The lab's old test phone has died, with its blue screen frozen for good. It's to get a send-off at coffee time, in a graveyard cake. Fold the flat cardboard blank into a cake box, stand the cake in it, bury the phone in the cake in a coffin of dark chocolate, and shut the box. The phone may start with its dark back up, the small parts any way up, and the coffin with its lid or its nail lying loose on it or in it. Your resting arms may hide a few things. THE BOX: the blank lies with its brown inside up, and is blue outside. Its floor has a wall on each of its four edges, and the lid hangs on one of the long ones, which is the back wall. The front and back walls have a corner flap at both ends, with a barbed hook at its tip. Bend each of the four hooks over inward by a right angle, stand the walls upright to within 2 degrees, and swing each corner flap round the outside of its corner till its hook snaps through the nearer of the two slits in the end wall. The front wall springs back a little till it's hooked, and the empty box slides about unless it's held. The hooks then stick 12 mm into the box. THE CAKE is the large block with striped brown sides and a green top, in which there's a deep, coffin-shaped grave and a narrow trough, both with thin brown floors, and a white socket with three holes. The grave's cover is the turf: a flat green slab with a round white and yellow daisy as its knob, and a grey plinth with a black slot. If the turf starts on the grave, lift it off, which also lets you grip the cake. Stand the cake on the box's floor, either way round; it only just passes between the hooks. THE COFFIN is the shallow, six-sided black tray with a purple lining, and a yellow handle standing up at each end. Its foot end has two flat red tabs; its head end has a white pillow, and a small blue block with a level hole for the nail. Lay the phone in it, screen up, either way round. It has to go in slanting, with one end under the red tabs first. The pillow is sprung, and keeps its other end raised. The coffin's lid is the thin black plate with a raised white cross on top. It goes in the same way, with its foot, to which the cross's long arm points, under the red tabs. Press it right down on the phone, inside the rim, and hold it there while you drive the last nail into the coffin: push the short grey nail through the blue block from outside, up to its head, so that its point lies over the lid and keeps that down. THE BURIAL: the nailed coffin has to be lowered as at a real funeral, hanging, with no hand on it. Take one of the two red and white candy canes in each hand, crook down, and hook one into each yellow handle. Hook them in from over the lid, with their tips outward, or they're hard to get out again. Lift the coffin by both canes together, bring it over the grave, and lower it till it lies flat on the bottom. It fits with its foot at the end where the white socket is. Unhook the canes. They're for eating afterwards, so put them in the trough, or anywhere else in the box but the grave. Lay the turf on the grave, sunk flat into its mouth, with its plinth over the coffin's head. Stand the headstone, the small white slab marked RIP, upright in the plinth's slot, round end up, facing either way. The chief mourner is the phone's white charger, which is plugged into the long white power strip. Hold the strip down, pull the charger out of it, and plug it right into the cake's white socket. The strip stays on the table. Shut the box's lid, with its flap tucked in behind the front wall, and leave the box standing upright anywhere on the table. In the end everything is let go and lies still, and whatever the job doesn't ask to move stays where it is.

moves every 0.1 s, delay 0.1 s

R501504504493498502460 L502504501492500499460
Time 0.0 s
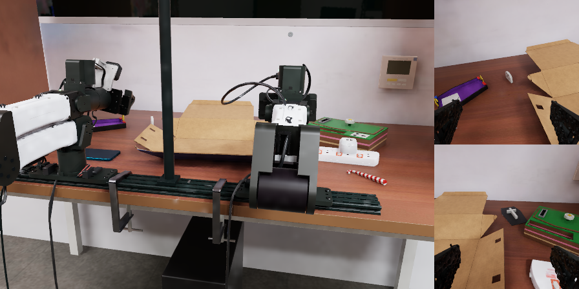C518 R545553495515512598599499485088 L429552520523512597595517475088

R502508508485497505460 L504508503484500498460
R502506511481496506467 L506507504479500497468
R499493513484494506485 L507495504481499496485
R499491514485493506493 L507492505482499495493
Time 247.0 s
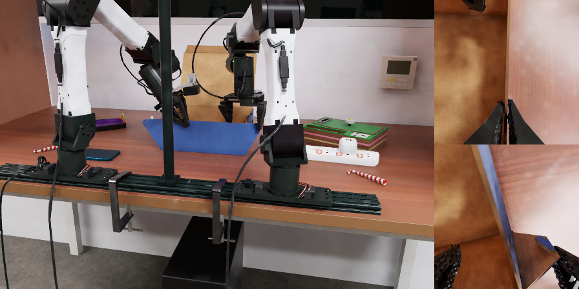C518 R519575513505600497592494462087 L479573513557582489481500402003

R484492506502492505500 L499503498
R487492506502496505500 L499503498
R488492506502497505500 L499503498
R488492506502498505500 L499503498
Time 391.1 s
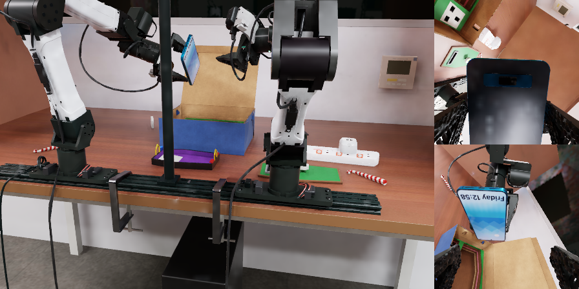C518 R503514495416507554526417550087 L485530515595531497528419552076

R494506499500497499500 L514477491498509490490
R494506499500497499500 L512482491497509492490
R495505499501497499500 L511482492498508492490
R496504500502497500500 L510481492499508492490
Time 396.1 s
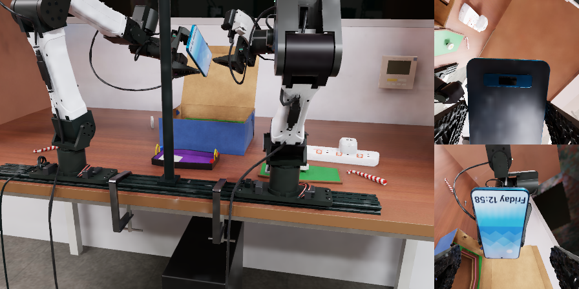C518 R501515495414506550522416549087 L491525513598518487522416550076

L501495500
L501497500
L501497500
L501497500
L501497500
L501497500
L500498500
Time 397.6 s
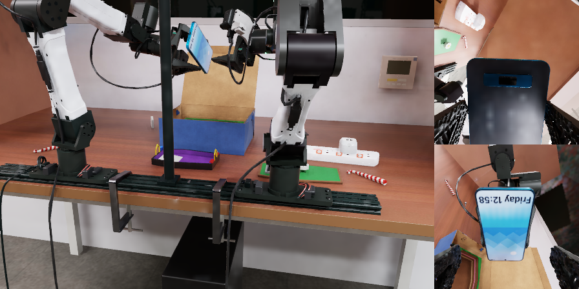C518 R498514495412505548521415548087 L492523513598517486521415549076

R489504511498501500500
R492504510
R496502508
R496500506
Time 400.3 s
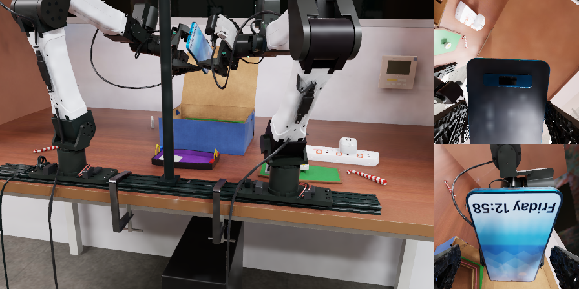C518 R490518500412507548521417551087 L492523513598517486522416549076

R494494505
R494493506
R494492505
R495492503 L501500498
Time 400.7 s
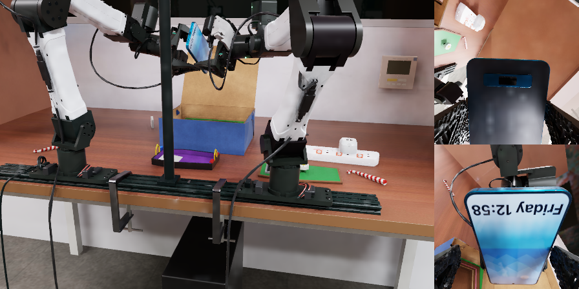C518 R488519502413508549521417551087 L491523514598517487521416549076

R496492502 L502499497
R496492501 L502499497
R496492501 L502499497
R496492501 L502499497
R496492501 L502499496
R496492501 L502499496
R496492500 L502500496
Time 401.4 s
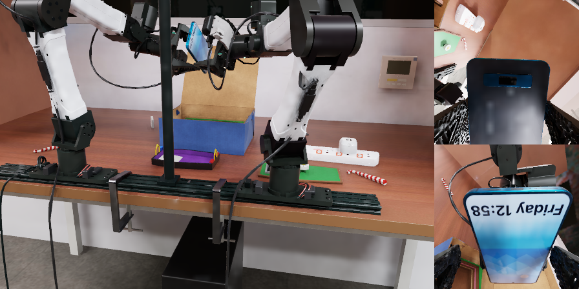C518 R488519502413507549522416551087 L491523514598517488521415549076

R496492500 L502501496
R496492500502498501500 L502501496
R496492500502498501500 L502501496
R496492499502498501500 L502501496
R497492499 L502501496
R497492499 L502501496
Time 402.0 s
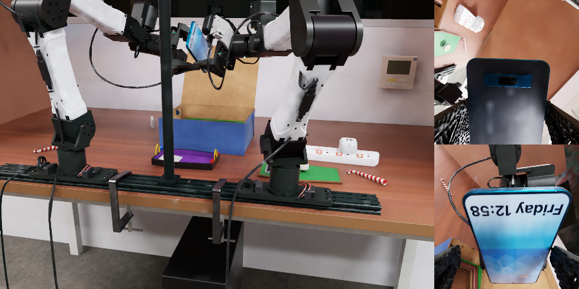C518 R488518502413507550522416550087 L491523515598517488521415549076

R497493500 L501501496
R497493500 L501501496
R497493500 L502501496
R497492500 L502501496
R497493499 L501501496
R496491499503499501500 L502501496
R495490499504498501500 L502501496
R495491499503498501500 L501502496
R495493499502498500500 L501503495
R496495499 L502503495
R497496499 L502503495
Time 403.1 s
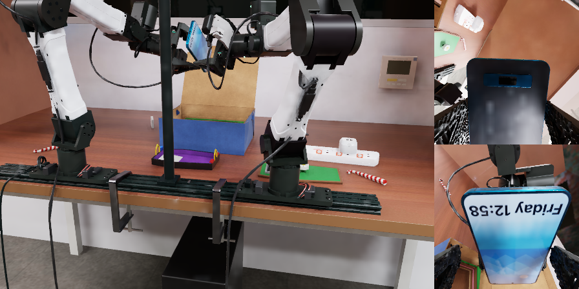C518 R488518503413506550523416550087 L491522515598517488521415549076

R497496499 L502503495
R497496499 L502503495
R497496499 L502503495
R497496499 L501503495
R497496499 L501503495
R497496499 L501503495
R497496499 L501503495
R497495499 L501503495
R497495499 L501503495
R497495499 L501503495
R497495499 L501503495
R497495499 L501503496
R497495499 L501503496
R497495499501499500460 L501503496
R497495498501499500460 L501503496
R496499496500497500460 L501503496
R499494498503499500460 L501505495
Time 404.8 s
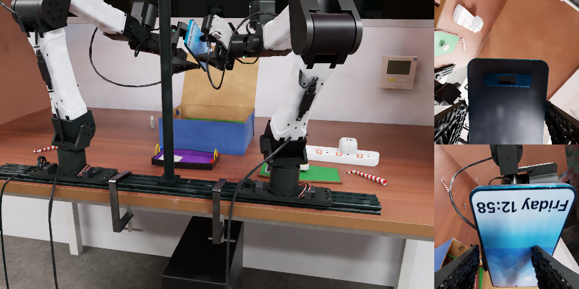C518 R487519503413508549522417552045 L491522515598517488520415549076

R500493499503500500462 L501505495
R500496499502500500481 L500505497
R499500497 L500503499
R498500497 L500503499
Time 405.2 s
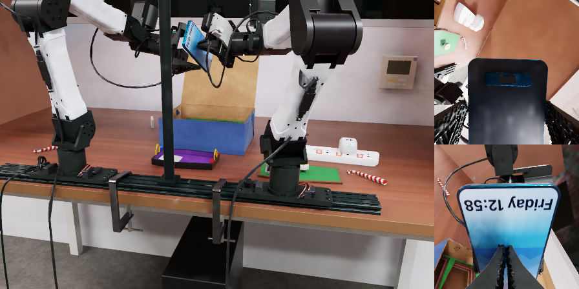C518 R488517503414506550523416549000 L492522514598517487521415548076

R498500497 L500503499
R499500497 L500503499
R499500497 L499503499
R498500497 L500503499
R498500497 L500503499
R499500497 L500503499
R499500497 L500503499
R498500497 L500503499
R498500497 L500503499
R499500497 L500503499
R499500497 L499503499
R498500497 L499503499
R499500497 L500503499
R499500497 L500503499
R502499495500500499540 L500503499
R506497492500502498540 L500503499
R508493491501503497540 L499503499
R510490493504504497540 L498503501
R510488496505505497540 L496503504
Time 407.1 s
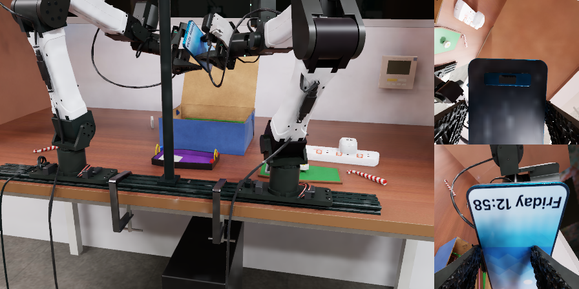C518 R488518500414510550521418553068 L493522512597517485522415548076

R511489496505505497520 L495503505499497501490
R511490496504506497505 L494503507499497501490
R512490496504506497500 L494503508499496501490
R511491498504505498500 L494502508499496500490
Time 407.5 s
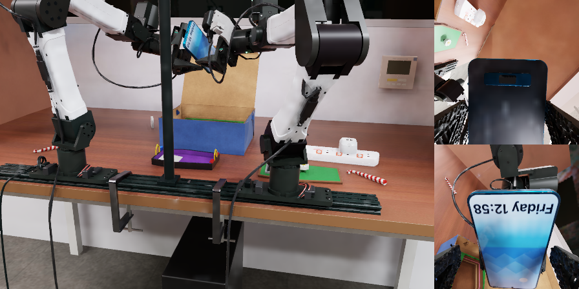C518 R490516498415512552520417553087 L493522511597517484523415548076

R509492500505504499500 L494502508499496500490
R508494502504503499500 L494502508499496501490
R507495502503503499500 L494502508499496501490
R507495501503503499500 L494502508499496500490
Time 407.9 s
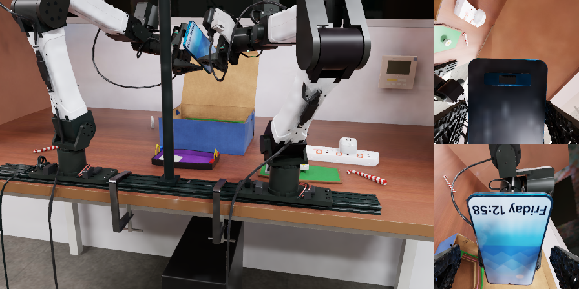C518 R490516498416512553521417551087 L493522511597517484523415548076

R506495501503503499500 L494501508499496500490
R506495501503503499500 L494502508499496501490
R506495501503503499500 L494502508499496501490
R506495501503502499500 L494501508499496501490
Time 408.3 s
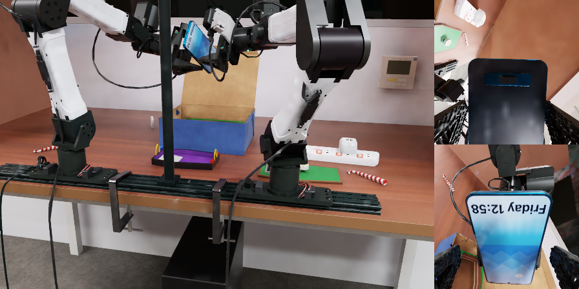C518 R491516498416512554521417551087 L493523511597517483523415548076

R506495500503502499500 L494501509499496500490
R506495500503502499500 L494501509500496500490
R506495501503502499500 L494501509499496500490
R506495501503502499500 L494501509499496500490
R506495501503503499500 L494501509499496500490
R506496501502503499500 L494501509499496500490
R506496501502503499500 L494501509499496500490
R506496500502502500500 L494502507499497501490
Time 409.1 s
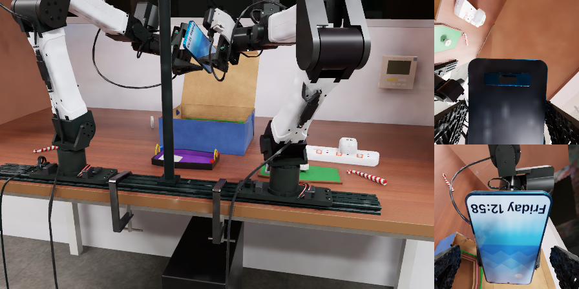C518 R491516498416512554521416551087 L493522511597517484523415548076

R506495500503502500500 L495502506499497501490
R506495500503502500500 L496501505
R506495501503502500500 L497501504
R506496501502503500500 L497501504
